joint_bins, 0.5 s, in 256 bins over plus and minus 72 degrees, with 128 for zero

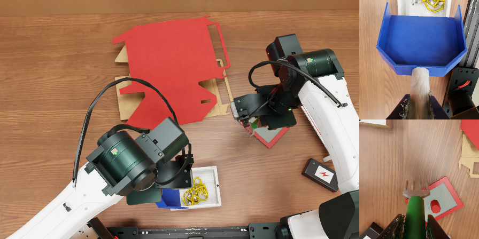R joints 11 94 88 -85 -10 -90, 273 -170 202, -5 17 -99, 98 18 -2, 17. L joints -49 74 78 -92 1 37, 126 102 236, 1 -4 -100, -100 -7 -1, 18. Camera 29 36 910, 33 -1 -94, -3 -100 0

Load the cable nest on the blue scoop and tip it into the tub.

106 132 133 127 133 166 0 197 117 108 141 153 181 0
